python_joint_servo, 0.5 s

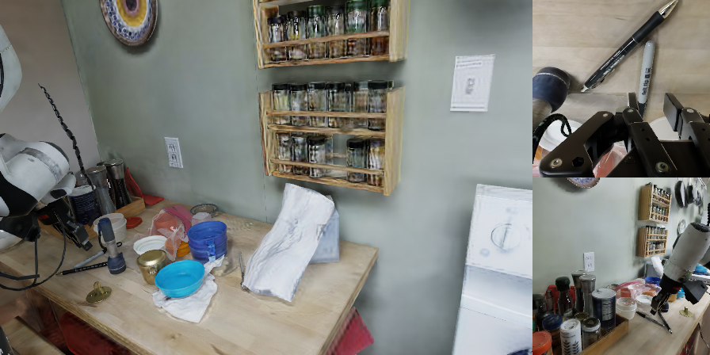R joints -7 5 43 -154 -72 163 104, 336 278 59, 35 0 -94, -1 100 -1, 33. Camera -57 -631 517, 77 54 -34, 55 -83 -8
arm.servo_j([-0.120, 0.079, 0.759, -2.680, -1.257, 2.851, 1.807])
arm.gripper.move(0.033)

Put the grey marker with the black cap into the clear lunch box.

arm.servo_j([-0.110, 0.237, 0.719, -2.605, -1.473, 2.793, 1.971])
arm.gripper.move(0.032)
